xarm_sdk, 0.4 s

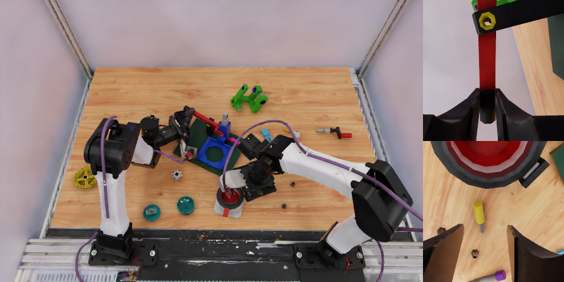R 196 -99 77, -3 25 -97, 91 41 8, 53. L 459 116 97, 54 -83 -13, 12 22 -97, 18. Camera -172 22 954, 52 2 -86, 1 -100 -2
right.set_servo_cartesian([196.4, -98.9, 77.4, 175.3, -13.5, 115.6])
right.set_gripper_position(510)
left.set_servo_cartesian([459.2, 115.6, 96.7, -97.4, 12.5, -148.3])
left.set_gripper_position(171)

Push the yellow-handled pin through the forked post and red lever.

right.set_servo_cartesian([188.2, -108.5, 54.9, 177.9, -10.1, 119.1])
right.set_gripper_position(524)
left.set_gripper_position(25)
